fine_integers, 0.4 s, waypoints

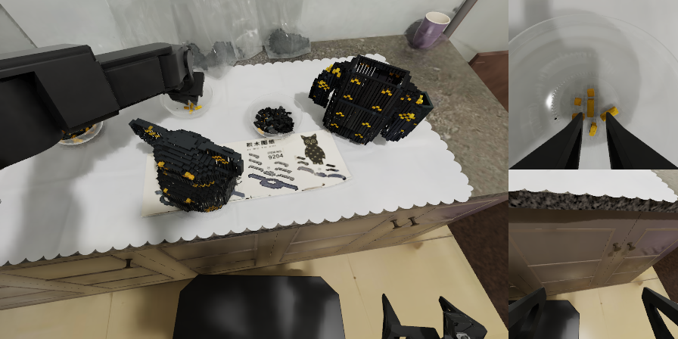R 219 -285 -1, 85 -12 -52, -3 -98 17, 99. L 717 214 30, 27 3 -96, -2 -100 -4, 23. Base. Camera 218 26 502, 50 0 -87, 2 -100 1
21872,-28527,-133,25974,871,14449,9889,71655,21433,3034,-30773,430,-4197,2314,0,0,0

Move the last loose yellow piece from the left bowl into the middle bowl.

21903,-28510,-87,25852,1073,14582,9889,69350,25679,7752,-30773,430,-4197,2504,0,0,1
